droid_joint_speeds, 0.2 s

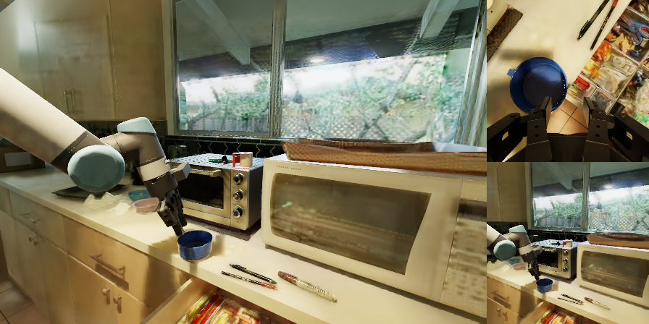R joints -206 -82 125 -152 -97 29, 511 -131 124, 23 -25 -94, -82 -58 -5, 40. Camera 120 -543 394, 87 47 -16, 48 -88 2

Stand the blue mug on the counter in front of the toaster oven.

[0.00, -0.06, -0.01, 0.07, 0.00, 0.00, 0.53]
